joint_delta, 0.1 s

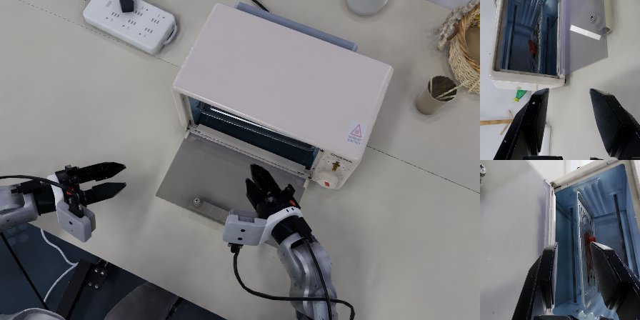R joints -34 -23 23 -12 -37 -4 42, 332 28 107, 54 78 -31, 48 2 88, 31. L joints 26 59 25 -3 12 -49 -23, 237 224 95, 73 -59 -35, -45 -3 -89, 40. Camera 130 -51 822, 29 14 -95, 45 -89 0

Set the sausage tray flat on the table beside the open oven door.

R452534529580478499475499 L500505509504496503499499
